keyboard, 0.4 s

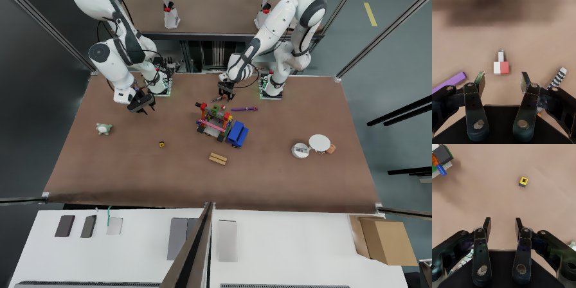R -387 690 433, 2 100 -3, -81 0 -58, 40. L 74 973 707, -20 91 -36, -88 0 47, 50. Camera 1053, 0 95 31, 100 0 0

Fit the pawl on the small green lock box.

L> a1 f12 s4
